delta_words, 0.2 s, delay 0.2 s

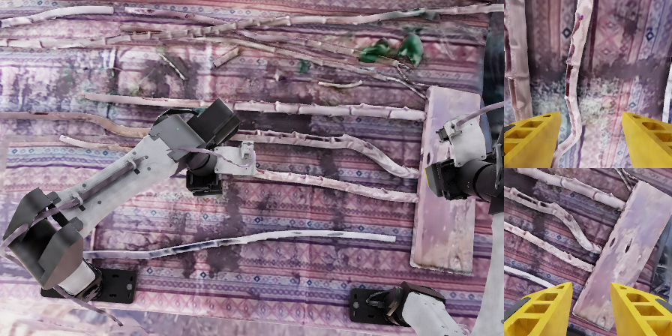R 351 821 181, -10 93 36, 96 -1 29, 35. L -78 947 202, 19 98 -3, 3 -4 -100, 58. Camera 1045, 0 98 22, 100 0 0

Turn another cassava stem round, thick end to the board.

R open 1 L right 27 up 31 near 100 tipaway 2 ccw 5 close 5
